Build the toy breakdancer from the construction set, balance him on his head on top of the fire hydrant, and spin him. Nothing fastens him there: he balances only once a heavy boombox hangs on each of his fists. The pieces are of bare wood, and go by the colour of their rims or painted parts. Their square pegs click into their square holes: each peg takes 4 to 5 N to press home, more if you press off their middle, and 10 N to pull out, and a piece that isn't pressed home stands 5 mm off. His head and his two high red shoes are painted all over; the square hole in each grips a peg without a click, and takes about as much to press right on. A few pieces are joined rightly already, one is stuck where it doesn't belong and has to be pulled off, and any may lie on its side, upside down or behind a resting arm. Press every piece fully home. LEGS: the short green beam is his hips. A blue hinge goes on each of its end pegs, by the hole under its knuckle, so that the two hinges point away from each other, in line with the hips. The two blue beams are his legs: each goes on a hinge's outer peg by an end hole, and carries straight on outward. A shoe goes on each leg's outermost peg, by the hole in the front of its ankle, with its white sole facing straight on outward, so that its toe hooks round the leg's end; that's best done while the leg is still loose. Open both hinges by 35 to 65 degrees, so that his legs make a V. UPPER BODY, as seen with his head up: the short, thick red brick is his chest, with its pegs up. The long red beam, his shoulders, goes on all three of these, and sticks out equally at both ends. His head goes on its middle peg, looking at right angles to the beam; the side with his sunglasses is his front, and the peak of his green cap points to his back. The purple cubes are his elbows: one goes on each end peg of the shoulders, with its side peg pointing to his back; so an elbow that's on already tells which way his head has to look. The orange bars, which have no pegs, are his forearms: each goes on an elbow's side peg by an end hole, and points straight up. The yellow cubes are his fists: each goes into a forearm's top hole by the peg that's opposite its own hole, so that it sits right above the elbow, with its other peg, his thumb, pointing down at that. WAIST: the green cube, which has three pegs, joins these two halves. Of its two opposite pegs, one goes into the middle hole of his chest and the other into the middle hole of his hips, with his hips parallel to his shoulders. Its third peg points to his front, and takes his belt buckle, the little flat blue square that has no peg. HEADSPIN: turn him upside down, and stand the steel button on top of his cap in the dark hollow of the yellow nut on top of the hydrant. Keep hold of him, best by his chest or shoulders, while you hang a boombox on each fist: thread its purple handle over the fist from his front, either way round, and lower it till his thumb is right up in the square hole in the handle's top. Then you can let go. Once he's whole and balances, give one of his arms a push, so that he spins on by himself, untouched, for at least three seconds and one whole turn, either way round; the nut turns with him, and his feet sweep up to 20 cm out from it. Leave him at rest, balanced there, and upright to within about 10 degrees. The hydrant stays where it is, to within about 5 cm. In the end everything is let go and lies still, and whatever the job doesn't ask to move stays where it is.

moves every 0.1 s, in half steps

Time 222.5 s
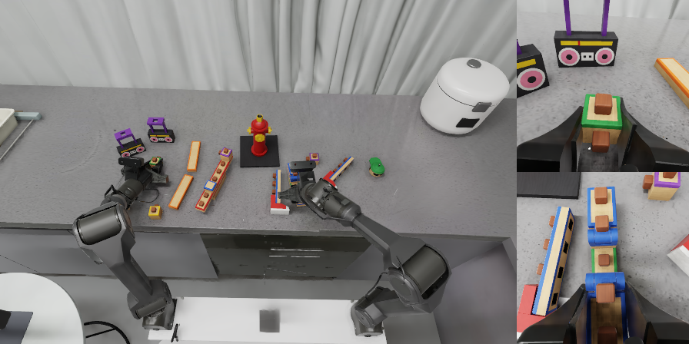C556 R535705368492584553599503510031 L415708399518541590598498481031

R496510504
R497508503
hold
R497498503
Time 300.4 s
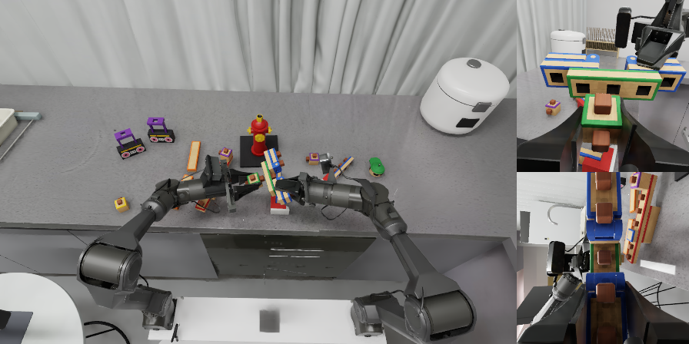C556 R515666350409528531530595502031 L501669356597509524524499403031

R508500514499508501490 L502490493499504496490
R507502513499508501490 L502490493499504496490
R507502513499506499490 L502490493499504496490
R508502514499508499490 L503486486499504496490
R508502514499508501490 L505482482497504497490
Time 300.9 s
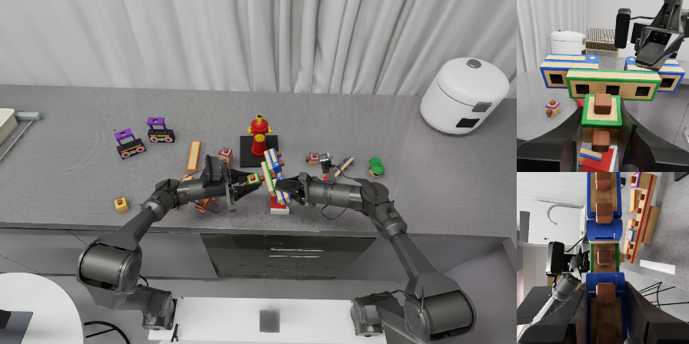C556 R515666350409528531530595502031 L501668356597509524524500403031

R508502514499508501490 L505482476494504497490
R508502514500506500490 L506484477493502498490
R508502514499508501490 L506492483
R507502513499508501490 L504500490
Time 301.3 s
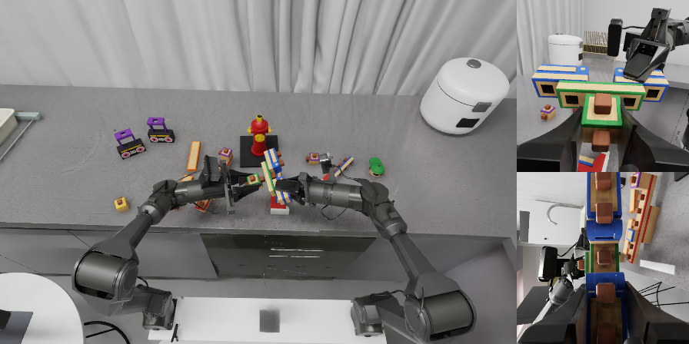C556 R515666350409528531530595502031 L501665353597508523523498403031

R508502514499508501490 L503506497
R508502514499508501490 L503506500
R508502514499508501490 L504506501
R508502514499508501490 L504506501
R508502514499508501490 L504506501
R507502513499506501490 L504506501
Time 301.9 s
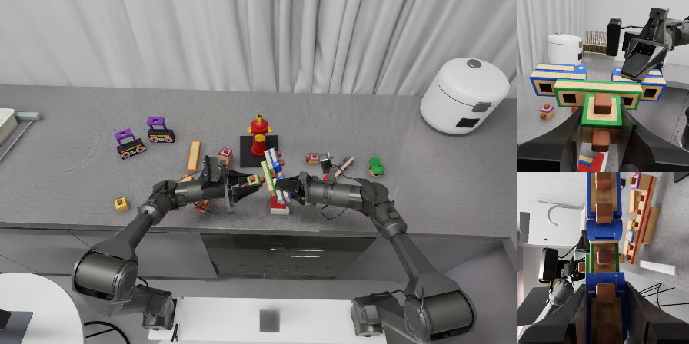C556 R515666351409528532530595502031 L501665353597508523523498403031

R507502510 L504506501
R504502507 L503506503
R503504506 L501506504
R503504506 L500504506
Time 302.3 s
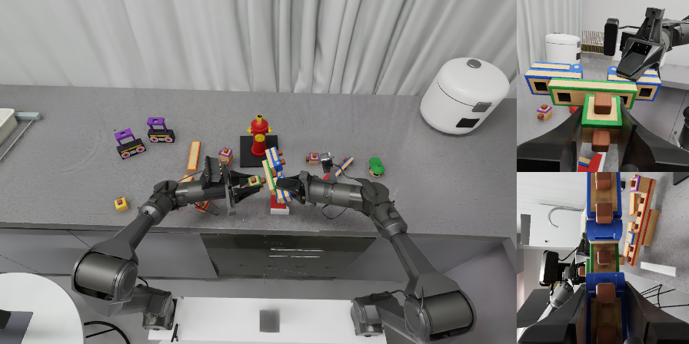C556 R515666351410527533530596502031 L501665352597508522522497403031

R503502506 L498506507
R503504506 L498504507
R503504506 L498504507
R503504506 L498504507
R503504506 L498504507
R503504506 L498504507
R503504506 L498504507
R503504503 L498504507
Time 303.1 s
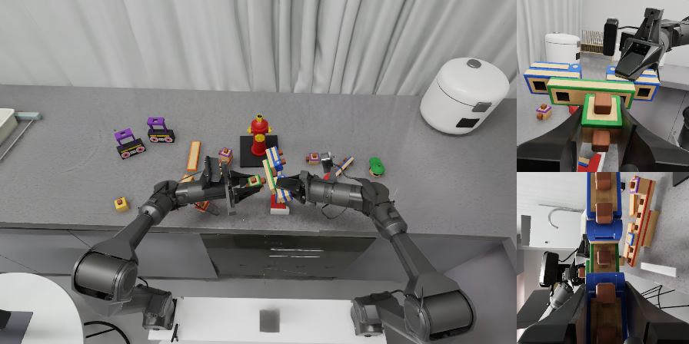C556 R515666351410527533530596501031 L502665352597508522522497403031

L498504507
L498504507
L498504507
L498504507
L498504507
L500508511
L498512516497496503490
L500512517
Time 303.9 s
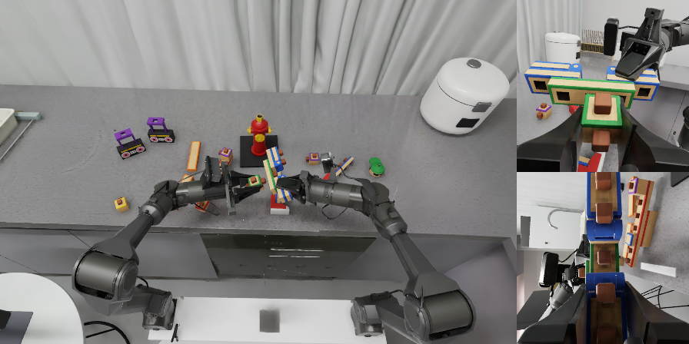C556 R516666352410528533530596501031 L502666353597508522522496403031

L500512520
L500514523497496503490
L500510520
L498504518
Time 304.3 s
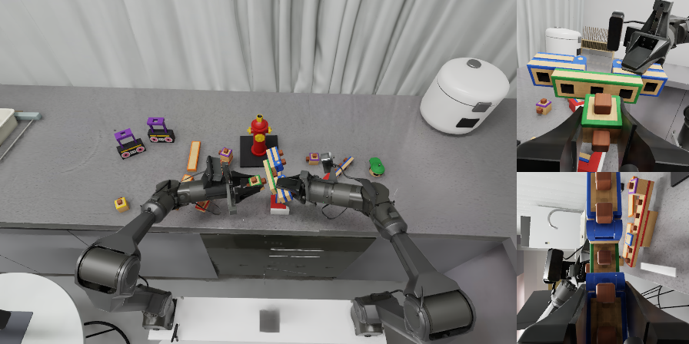C556 R516666352410528533530596501031 L502668354597510521522494403031

L497500514
L498498513
L498498513
L498498513
L497498511
L497498511
